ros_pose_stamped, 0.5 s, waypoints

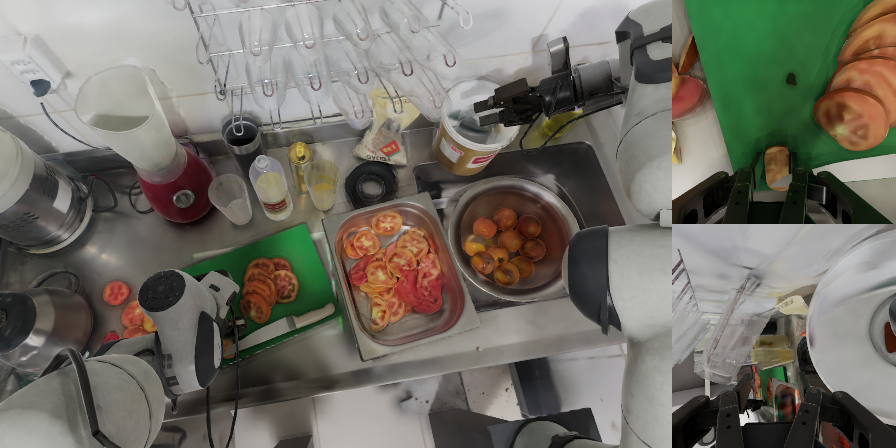R 683 -283 486, 16 86 -48, 0 -49 -87, 57. L 340 329 266, -11 -1 -99, 12 -99 0, 36. Camera 222 97 1207, 35 -5 -94, -16 -99 0
right_pose: {position: {x: 0.6826, y: -0.2827, z: 0.4857}, orientation: {x: -0.861, y: 0.041, z: -0.070, w: 0.503}}
right_gripper: {position: 0.0565}
left_pose: {position: {x: 0.3403, y: 0.3294, z: 0.2655}, orientation: {x: 0.997, y: 0.059, z: -0.054, w: 0.003}}
left_gripper: {position: 0.0364}

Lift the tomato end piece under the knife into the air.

right_pose: {position: {x: 0.6820, y: -0.2838, z: 0.4844}, orientation: {x: -0.862, y: 0.040, z: -0.069, w: 0.500}}
right_gripper: {position: 0.0562}
left_pose: {position: {x: 0.3392, y: 0.3283, z: 0.2668}, orientation: {x: 0.997, y: 0.059, z: -0.054, w: 0.003}}
left_gripper: {position: 0.0260}
